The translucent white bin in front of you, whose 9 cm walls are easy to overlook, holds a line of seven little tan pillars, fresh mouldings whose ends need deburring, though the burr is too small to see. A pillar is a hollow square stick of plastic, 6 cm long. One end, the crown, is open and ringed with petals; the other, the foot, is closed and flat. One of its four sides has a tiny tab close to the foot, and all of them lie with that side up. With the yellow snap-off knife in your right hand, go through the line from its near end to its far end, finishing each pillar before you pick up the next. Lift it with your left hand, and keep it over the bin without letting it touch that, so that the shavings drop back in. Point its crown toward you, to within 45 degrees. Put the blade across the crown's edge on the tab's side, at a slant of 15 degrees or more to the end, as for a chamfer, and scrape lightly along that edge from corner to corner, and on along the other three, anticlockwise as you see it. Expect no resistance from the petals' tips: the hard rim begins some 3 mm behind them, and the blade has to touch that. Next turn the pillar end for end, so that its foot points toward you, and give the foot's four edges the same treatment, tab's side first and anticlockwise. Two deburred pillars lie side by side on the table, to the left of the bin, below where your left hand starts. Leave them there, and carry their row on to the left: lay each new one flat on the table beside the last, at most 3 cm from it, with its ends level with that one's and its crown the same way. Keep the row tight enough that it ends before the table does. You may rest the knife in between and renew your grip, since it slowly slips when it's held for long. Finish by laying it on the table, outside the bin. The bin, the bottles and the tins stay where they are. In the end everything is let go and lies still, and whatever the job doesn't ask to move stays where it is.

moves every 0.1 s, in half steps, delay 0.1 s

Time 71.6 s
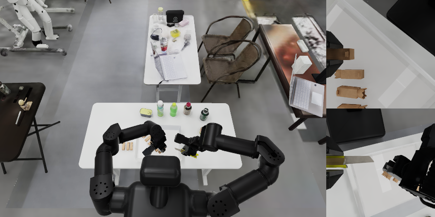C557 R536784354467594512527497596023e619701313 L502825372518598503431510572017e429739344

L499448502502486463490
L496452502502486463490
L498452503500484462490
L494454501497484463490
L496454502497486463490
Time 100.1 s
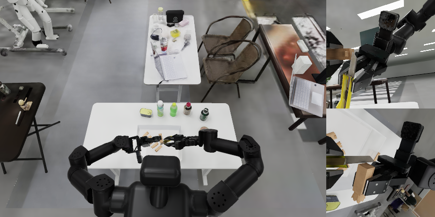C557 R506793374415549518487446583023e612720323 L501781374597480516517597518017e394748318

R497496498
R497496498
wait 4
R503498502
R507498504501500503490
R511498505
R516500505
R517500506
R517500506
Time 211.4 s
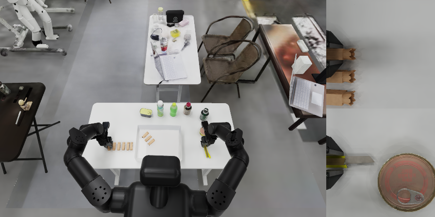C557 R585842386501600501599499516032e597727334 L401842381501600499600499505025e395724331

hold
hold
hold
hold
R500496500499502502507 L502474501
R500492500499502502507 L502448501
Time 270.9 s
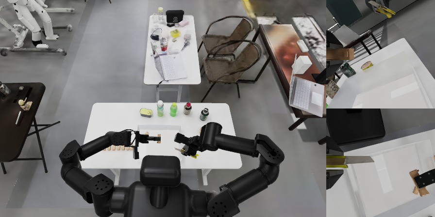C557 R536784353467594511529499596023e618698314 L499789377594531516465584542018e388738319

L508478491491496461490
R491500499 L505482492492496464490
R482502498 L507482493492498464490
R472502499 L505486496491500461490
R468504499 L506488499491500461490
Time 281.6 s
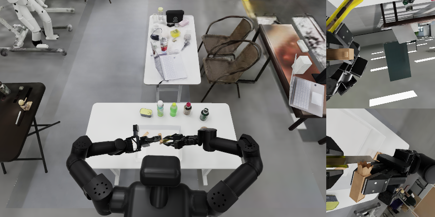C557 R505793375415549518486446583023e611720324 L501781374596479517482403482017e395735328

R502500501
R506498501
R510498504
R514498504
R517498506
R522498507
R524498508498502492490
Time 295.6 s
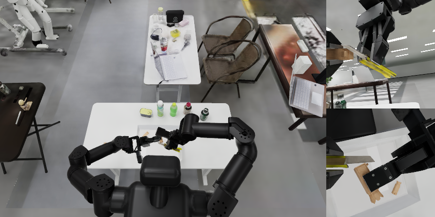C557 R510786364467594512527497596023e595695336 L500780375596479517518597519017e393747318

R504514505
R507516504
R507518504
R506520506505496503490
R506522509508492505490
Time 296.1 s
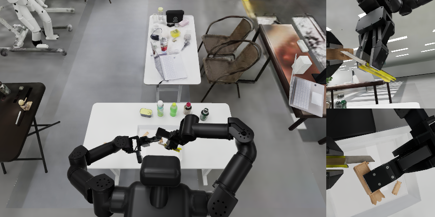C557 R510789365466593513526496597023e597697335 L500780375596479517517597519017e393747318

R505520503513486513490 L502500497
R503518499519480519490
R501522479515476521490
R503522480513476520490
R502522485513478520490
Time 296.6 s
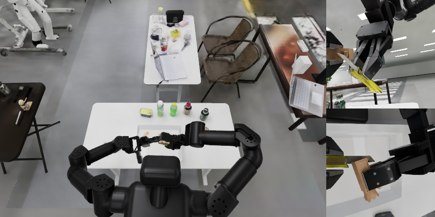C557 R510791368448582523510479597023e606704329 L501780374596479516518597519017e393747318

R502522489513478520490
R503520492513478520490
R505520496514478518490
R503518499516478519490
R500518500516478519490
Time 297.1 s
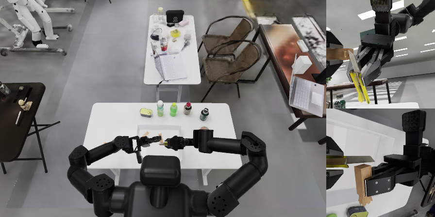C557 R509792370428566524495461592023e613711323 L501780374596479516518597519017e393747318

R499516502514478518490
R497514505514478518490
R497514501507488511490
R494512499503492507490
R488502500506488509490
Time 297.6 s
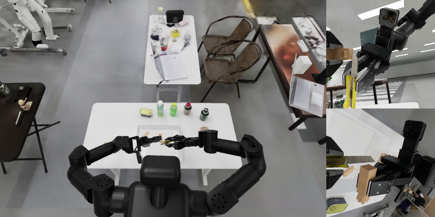C557 R508793373417552520488449585023e613717322 L501780374596479516518597519017e393747318

R492502502506488509490
R493504500501494503490
R494502499
R492498497
R494498499
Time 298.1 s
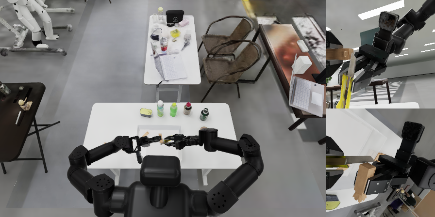C557 R507793374415549518486446583023e611719324 L501780374596479517518597519017e393747318

R491498499
R491498499
R492496497
R495496497
R495496497
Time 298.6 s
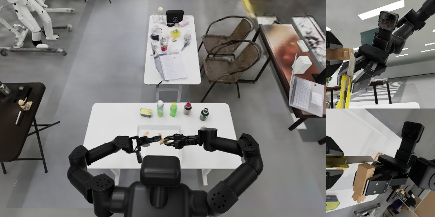C557 R507793375415550518486446583023e611719324 L501780375596479517518597519017e393747318

R495496497
R495496497
R497498498
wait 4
R502498501501500503490
R506498501
R512498503
R516498505
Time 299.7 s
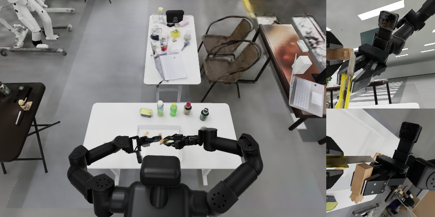C557 R506792374414548517486446583023e611719324 L501780374596479517518597519017e393747318

R519498507
R519498507
R521498508500502493490
R524498508498502487490
R523496498499500476490
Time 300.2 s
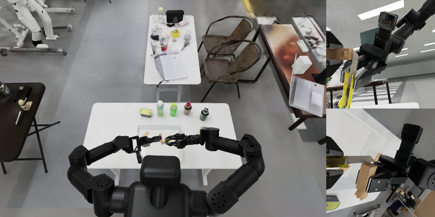C557 R510792374416552516483447583023e612716323 L501780374596479516518597519017e393747318

R522498490498500466490
R517492484497498463490
R517492484497496463490
R512488489497496463490
R508486491496496465490
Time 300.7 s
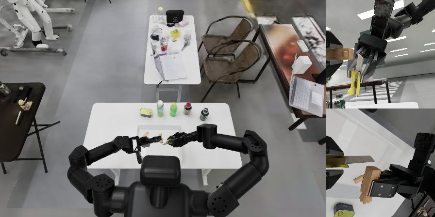C557 R514790373437576514468458585023e611706324 L501781374597479516517597518017e393747318

R505484496497496463490
R503484502497496463490
R497484505498494468490
R495490508500496474490
R497496508500498486490
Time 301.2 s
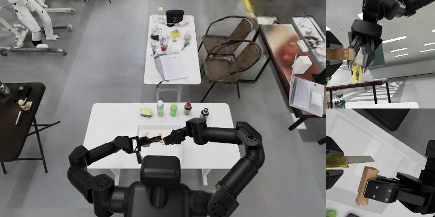C557 R515786373461592511456471585023e603695330 L501781374596479516517597518017e393747318

R496500507
R501506506
R500508504
R501508503
R503508502
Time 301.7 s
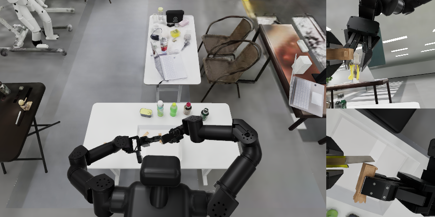C557 R513786375463592510454472584023e600694332 L500780375596479517517597519017e393747318

R503506502
R503506502
R503506502
R503506502
R503504502
R503502502
R503502502
hold
R502498501
R502494501
R501488498
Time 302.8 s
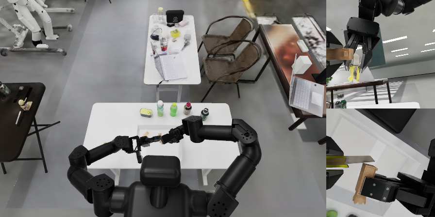C557 R514787374463592510454473585023e600694333 L501780374596479517518597519017e393747318

R500484500
R497482501
R497482501
R497484498495504504490
R497486498489506507490
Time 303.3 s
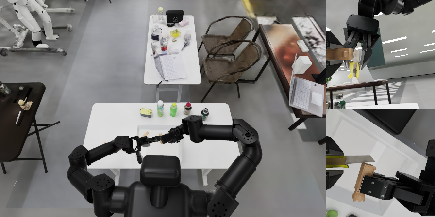C557 R513784373463592509455474586023e600693332 L501780374596479516518597519017e393747318

R504496490479510511490
R508506484472514515490
R509514478467516515490
R507516474464516516490
R501514475466516517490
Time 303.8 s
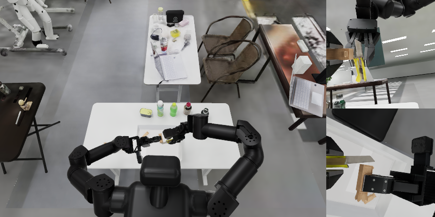C557 R514784369452587492467491594023e603698330 L501780374596479516518597518017e393747318

R501514479466516517490
R499514478464516516490
R498514480465516514490
R496512481465516514490
R494510482466516517490
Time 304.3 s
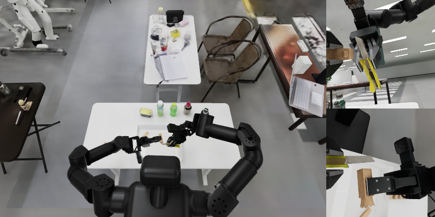C557 R513786365438574475481516597023e605705330 L501780374596479516518597518017e393747318

R493510484466516517490
R495512485464514516490
R495510490471512513490
R494510494476510511490
R495504497486504508490
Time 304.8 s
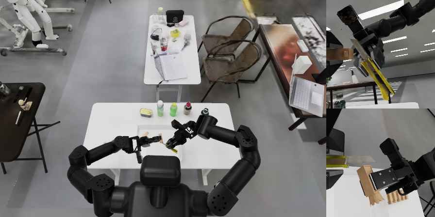C557 R511788363425558467490539591023e605712330 L501780374596479516518597519017e393747318

R499506502
R499502502
R499502502
hold
R502500501
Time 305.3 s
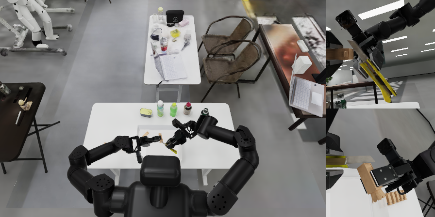C557 R511789364425556466489541591023e604714331 L500781375596480517517597519017e393747318

hold
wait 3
R497502498
R492504497
R488504497
R487504499
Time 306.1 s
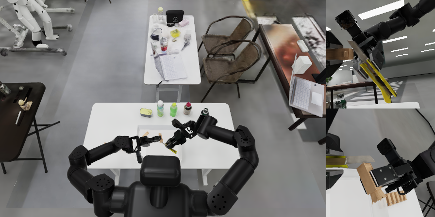C557 R510789364425556465489541590023e604714331 L501780374596479517517597519017e393747318

R487502499
R487504499
R485504498
R485504498
R490498489
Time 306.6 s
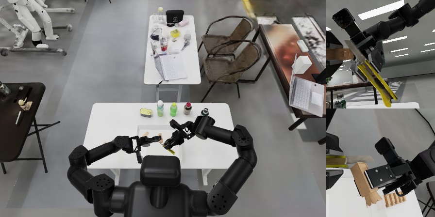C557 R507790363425556466489541590023e603714332 L501780374596479516518597519017e393747318

R495494478
R501490468 L485506505498500511490
R506488464 L475508506497500520490
R525490471499506494490 L456506510497498524490
R542494481497514489490 L447508509496498528490
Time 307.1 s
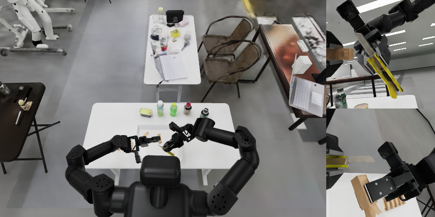C557 R508788357425557467492541591023e607712329 L497782374598490516507598516017e390743317

R561494489496518483490 L436512512496498528490
R570494490496520483490 L433512513496498526490
R558494494497516489490 L446512511497498520490
R553496498497514489490 L443514512498498518490
R557500500497514486490 L434522511497500520490
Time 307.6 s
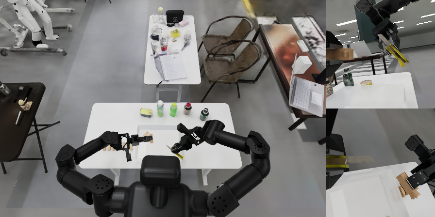C557 R522788356429566477511543589023e616708320 L483785375598511516487598512017e384735314

R562498503497516486490 L424524516498498522490
R560500506496516488490 L426524517498498522490
R556502509496516488490 L425524515497498520490
R555504511496516488490 L425524515497496520490
R538502507498510492490 L446516511499496513490
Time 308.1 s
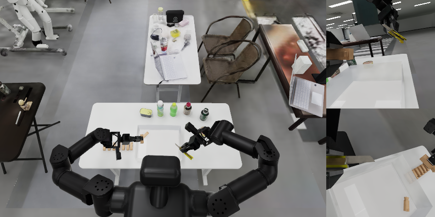C557 R537788359434574485529544585023e620706313 L465792377595529515470595509017e381731312

R536504511498512492490 L448518512499498513490
R545508514497514489490 L437524510498500518490
R553510517496516488490 L425526515499498521490
R536506511498510492490 L448516512499498513490
R535508512498510492490 L449518510499498513490
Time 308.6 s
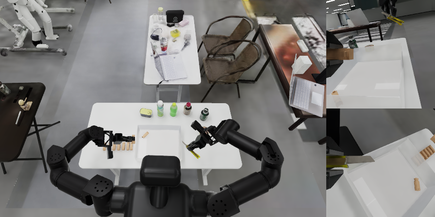C557 R547790363440579490542542581023e622705310 L452797379590541515457590508017e380728311

R544514516497514489490 L437524510498498518490
R551516520496516488490 L426526513497498520490
R533510511498510492490 L448516512499498513490
R531514515498510492490 L450518512499498513490
R538518519495514490490 L440524510497498517490
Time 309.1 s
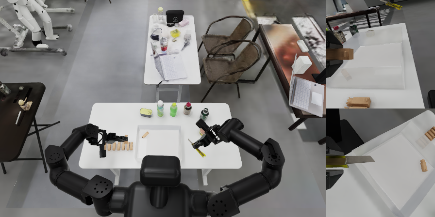C557 R557793367446584496554539575023e622704309 L438803380584553513446584506017e380727312

R546524521494516487490 L429528512497498520490
R529518511496510491490 L451518510499498513490
R526522511496510491490 L454518509499498513490
R532528517496512491490 L440526510498498518490
R539532520496514488490 L429528512497498520490
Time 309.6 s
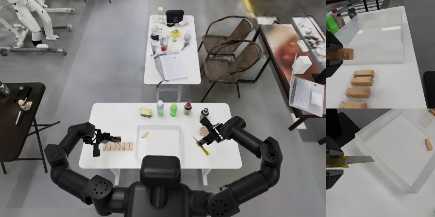C557 R567798374454589500566534566023e621705312 L424809381575566512434575503017e381726314

R527524510496510491490 L451518510497498512490
R525530513496510491490 L454520509499498513490
R532540517494514487490 L441528508497500520490
R536544518494516487490 L435530509496498521490
R533550518495518485490 L436528512497498524490
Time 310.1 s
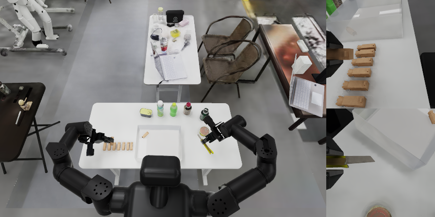C557 R576806379464593503578528556023e618707317 L410816383564576510423564501017e383727318

R534560521494522482490 L433532510497498527490
R518546509493514489490 L454520509498498518490
R513544506494514487490 L460520508497500520490e513494520
R517550511494520482490 L451526507495500527490
R513554506493522481490 L448526508496500533490
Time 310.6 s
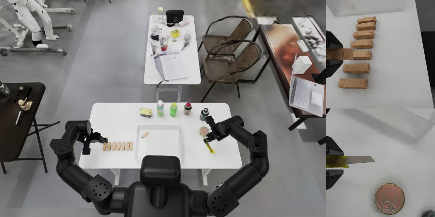C557 R583817385479598506590517540023e612711323 L397824384546588507411546499017e387727323

R510550504493524481490 L454524506497498531490
R504544500493524481490 L462522507496498528490
R503542499494524480490 L468520506494498529490
R499536497494518482490 L475520503495498530490
R497532498496514488490 L479516503496500528490
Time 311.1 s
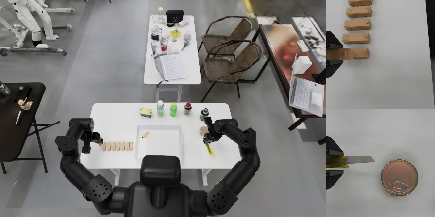C557 R585828386498600504598501519023e606717329 L387830385519598504402519497017e390727326

R497520498497508493490 L489508503498500515490
R496518495 L494508506498500515490
R497516498 L485510502497498524490
R496514495 L495508504497498517490
R496514495 L496508502499500513490
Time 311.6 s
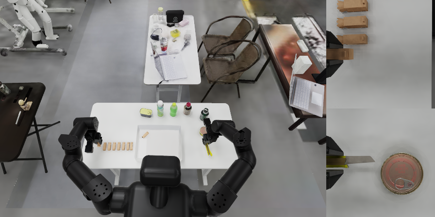C557 R585831386501600503599498515023e603720331 L384832385502600500400502496017e393729328

R498518496 L491510504498500518490
R498514496 L496508502498500511490
R497512493 L500508504
R497514493 L494508501
R497512493 L493506500
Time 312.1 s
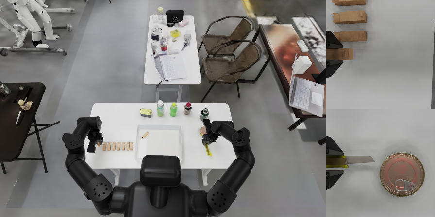C557 R585834387501600503599499515023e602721331 L383835386494600499400494497017e395730330

R497506493 L494502501
R498502496 L496500502
R498502496
R498502496 L496500502
R496502495
R498502496
hold
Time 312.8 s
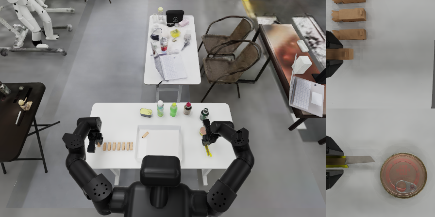C557 R585835386501600503599499515023e602722332 L383835386494600499400494497017e395731330

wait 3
R500512500 L500512488
R501524498 L501524475
R501528498 L501528475
R501526498 L502526485
R500520500 L503518495
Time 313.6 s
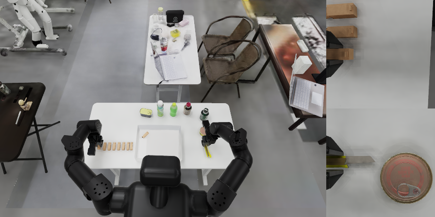C557 R585839386501600503599499516023e600724332 L383840382493600499400493496017e394732328

R501518498 L501514498
R500512500 L500510500
R500506500 L501506498
R502502501500500500514 L501502498500498500514
R502502501500500500514 L501502498500498500508
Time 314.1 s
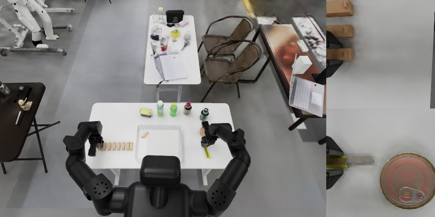C557 R585842386501600503599499516024e599726333 L383842382493600499400493496018e394734328

R502502501500500500512 L503502499501500498506
L501500503
L502498501
hold
hold
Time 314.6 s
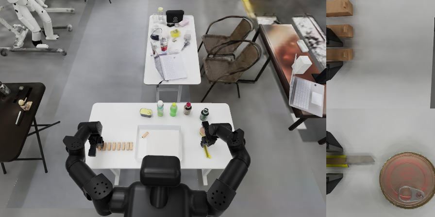C557 R585842386501600503599499516035e599726333 L383842382494600499400494496025e393733327

R500496500500500500507 L504474500
R500492500497500501507 L506448501
R502490501497500501505 L518432509502502501510
R501490506 L530432512502506501510
R501490503499500502500 L539432513503508499507
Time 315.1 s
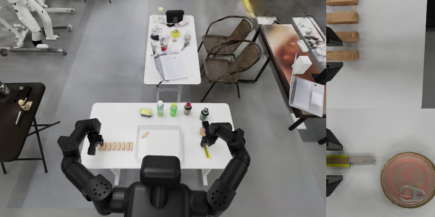C557 R585841386500600501599499516041e598726333 L386831382493600499400493498033e390728325

R500492500 L525452509
R502496504 L534460509503508499500
R502498504 L546458510502510501500
L559450515502512501500
L540464511502508501500
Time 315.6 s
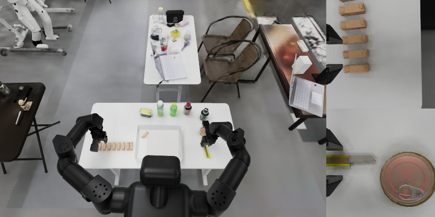C557 R585840386500600500599500516041e598726333 L396819384491600501400491504034e388724325

L546472512503508499500
L558472513502510501500
L569468517502512501500
L551478513502510501500e513484517
L551484513502508501500e514484518
